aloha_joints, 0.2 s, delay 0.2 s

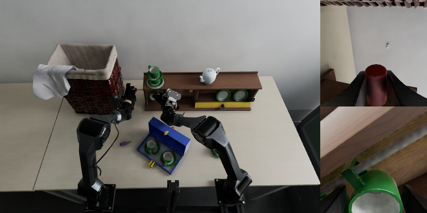R joints 42 132 -81 71 -41 -13, 505 -25 116, 92 1 -39, -21 -82 -54, 64. L joints -21 119 -62 -23 -34 -77, 526 162 150, 95 -9 -31, 31 -2 95, 23. Camera -158 4 998, 55 0 -83, -3 -100 -3
[-0.358, 2.068, -1.083, -0.401, -0.592, -1.339, 0.23, 0.737, 2.296, -1.417, 1.231, -0.709, -0.223, 0.64]

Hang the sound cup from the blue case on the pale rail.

[-0.345, 2.069, -1.072, -0.427, -0.615, -1.319, 0.12, 0.795, 2.136, -1.206, 1.248, -0.729, -0.163, 0.65]
